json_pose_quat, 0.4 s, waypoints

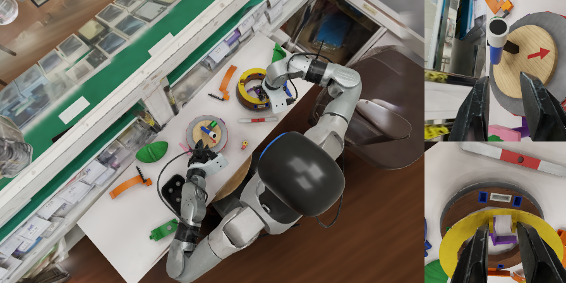R 228 -224 83, 1 4 -100, 42 90 4, 23. L 242 49 109, 56 -70 -44, -66 -7 -74, 24. Camera 82 155 919, 18 -16 -97, -67 -74 0
{"right": {"position": [0.228, -0.224, 0.083], "rotation": [0.000, 0.218, 0.976, 0.020], "gripper": 0.023}, "left": {"position": [0.242, 0.049, 0.109], "rotation": [0.022, -0.504, 0.683, -0.529], "gripper": 0.024}}

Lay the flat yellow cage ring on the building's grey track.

{"right": {"position": [0.246, -0.143, 0.140], "rotation": [-0.084, 0.337, 0.917, 0.195], "gripper": 0.000}, "left": {"position": [0.228, 0.109, 0.135], "rotation": [-0.154, -0.578, 0.561, -0.572], "gripper": 0.023}}
